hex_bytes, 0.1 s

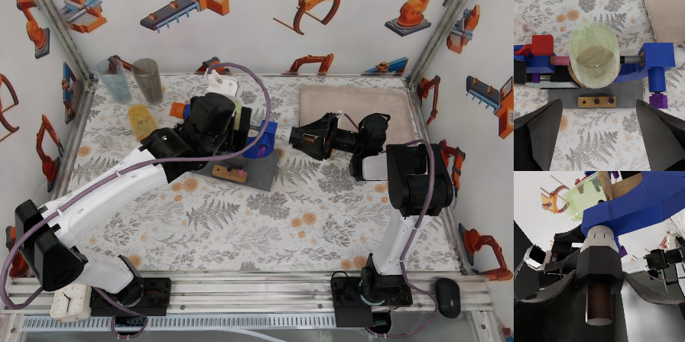R 126 754 526, -97 -1 25, -11 91 -40, 43. L -59 678 495, 22 51 83, 97 -1 -25, 78. Camera 954, 2 87 49, 100 -2 0

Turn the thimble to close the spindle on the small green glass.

8037FA7FC8057F980D6298008008008008008002CC
